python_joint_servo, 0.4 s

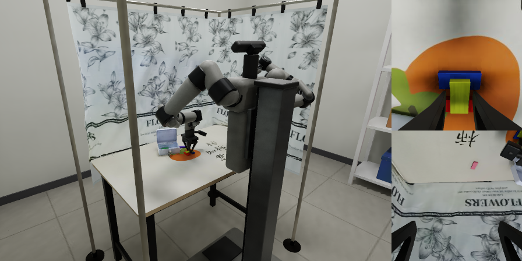R joints 52 80 114 -136 24 -68 -91, 274 -252 349, 55 4 -83, 0 100 5, 89. L joints -40 23 -74 -104 -32 62 -69, 383 3 23, 0 0 -100, -99 16 0, 29. Camera -625 811 618, 72 -61 -34, -65 -76 0
right.servo_j([0.906, 1.401, 1.992, -2.379, 0.427, -1.191, -1.580])
right.gripper.move(0.089)
left.servo_j([-0.699, 0.407, -1.287, -1.809, -0.551, 1.082, -1.207])
left.gripper.move(0.029)

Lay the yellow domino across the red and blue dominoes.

left.servo_j([-0.811, 0.473, -1.345, -1.885, -0.569, 0.921, -1.247])
left.gripper.move(0.069)
